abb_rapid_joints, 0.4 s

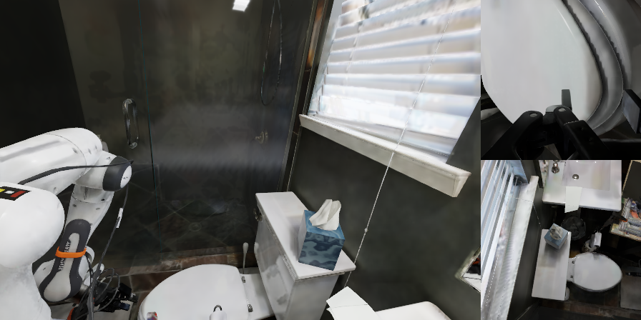R joints 6 87 17 -103 -100 111 101, 325 21 -316, 18 -75 -64, -14 62 -77, 50. Camera -182 -355 558, 93 -2 -38, 1 -100 8
MoveAbsJ [6.1,87.0,16.8,-103.5,-99.7,110.5,101.1], vmax, fine, tool0;
g_MoveTo 49.7;

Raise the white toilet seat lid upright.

MoveAbsJ [6.7,87.2,16.3,-102.3,-98.3,111.4,99.4], vmax, fine, tool0;
g_MoveTo 50.1;
